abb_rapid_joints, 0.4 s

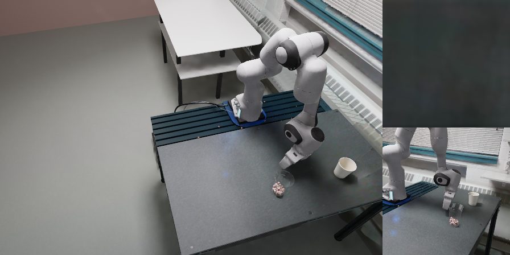R joints 5 27 4 -147 -14 163 48, 379 79 12, -17 -7 -98, 34 -94 0, 17. Camera 973 -642 1151, -64 17 -75, 26 96 0
MoveAbsJ [5.3,27.4,4.4,-146.7,-14.0,163.3,48.2], vmax, fine, tool0;
g_MoveTo 16.9;

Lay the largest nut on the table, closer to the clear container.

MoveAbsJ [5.4,27.0,4.4,-146.8,-13.9,163.2,48.0], vmax, fine, tool0;
g_MoveTo 29.9;
